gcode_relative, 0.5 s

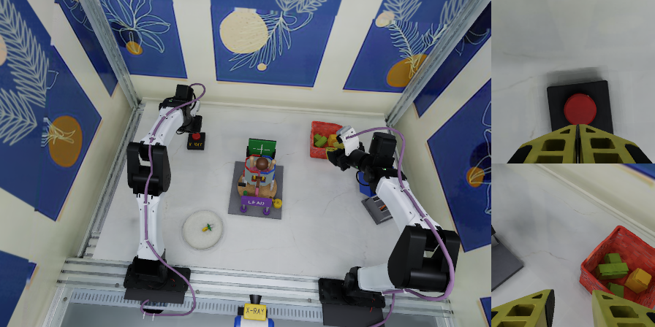R 426 -234 196, 71 50 -50, 63 -77 12, 25. L 551 278 87, 42 -3 -91, -6 -100 0, 0. Camera -119 40 946, 52 2 -85, 7 -100 2

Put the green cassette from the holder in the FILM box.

T1 G91 G1 X3.4 Y53.8 Z3.4 A-1.5 B2.3 C14.0 S26.0
